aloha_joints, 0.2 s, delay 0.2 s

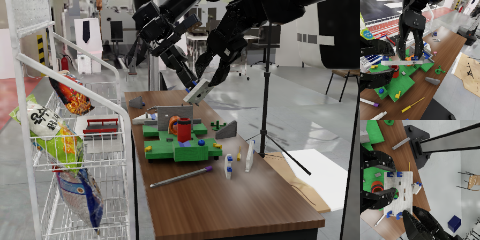R joints 88 -157 -53 -57 -42 -50 62, 408 -24 183, -44 52 -73, 50 82 28, 44. L joints -96 62 -109 -121 7 -1 -34, 413 49 242, 18 -65 -74, -56 55 -62, 31. Camera 698 1046 438, -20 -94 -29, -98 21 0
[-1.680, 1.090, -1.904, -2.110, 0.123, -0.009, -0.601, 0.33, 1.530, -2.743, -0.930, -0.987, -0.724, -0.881, 1.081, 0.48]

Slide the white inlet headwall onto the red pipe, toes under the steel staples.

[-1.663, 1.060, -1.910, -2.101, 0.117, 0.009, -0.582, 0.00, 1.530, -2.743, -0.930, -0.987, -0.724, -0.881, 1.081, 0.25]
